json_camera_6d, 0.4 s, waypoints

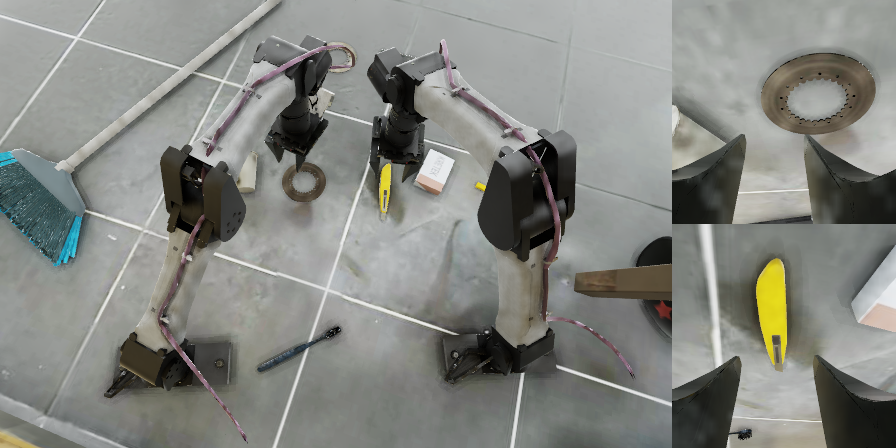R 116 -109 757, -2 32 95, 99 13 -3, 54. L -98 -138 763, -3 32 95, 89 45 -12, 43. Camera 737, 2 -32 -95
{"right": {"position": [0.116, -0.109, 0.757], "rotation": [0.129, -0.939, 0.320, 0.991, 0.128, -0.025], "gripper": 0.054}, "left": {"position": [-0.098, -0.138, 0.763], "rotation": [0.464, -0.835, 0.295, 0.885, 0.449, -0.121], "gripper": 0.043}}

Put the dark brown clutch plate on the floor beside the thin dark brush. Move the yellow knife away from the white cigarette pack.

{"right": {"position": [0.114, -0.098, 0.787], "rotation": [0.111, -0.938, 0.330, 0.994, 0.109, -0.023], "gripper": 0.053}, "left": {"position": [-0.103, -0.126, 0.790], "rotation": [0.463, -0.835, 0.297, 0.886, 0.448, -0.121], "gripper": 0.043}}
